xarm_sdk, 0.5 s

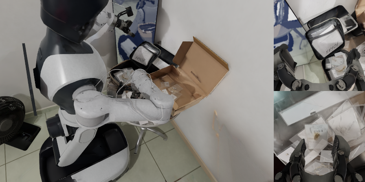R 287 -9 35, -11 11 -99, 67 74 1, 64. L 456 348 320, 79 -21 -58, -26 -97 1, 120. Camera 13 -621 1032, 26 54 -80, 90 -44 0
right.set_servo_cartesian([286.9, -9.2, 35.4, 179.3, -9.1, 138.2])
right.set_gripper_position(450)
left.set_servo_cartesian([456.4, 347.9, 320.1, 179.4, -54.9, -14.4])
left.set_gripper_position(850)

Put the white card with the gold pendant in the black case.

right.set_servo_cartesian([284.0, -16.3, 29.8, 179.8, -8.9, 139.1])
right.set_gripper_position(459)
